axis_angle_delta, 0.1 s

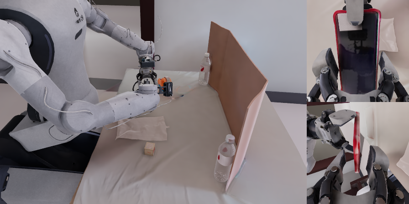R 343 202 210, -15 89 -42, 7 -42 -91, 41. L 333 258 188, 17 -78 -60, -98 -18 -4, 83. Camera 507 -775 827, -11 81 -57, 99 14 0

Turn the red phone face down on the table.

right position: -0.2 0.5 -0.4; rotation: -0.37 -0.82 0.44 0.3; gripper: 4.0
left position: 0.0 0.0 0.0; rotation: -0.45 -0.12 0.88 0.1; gripper: 4.2
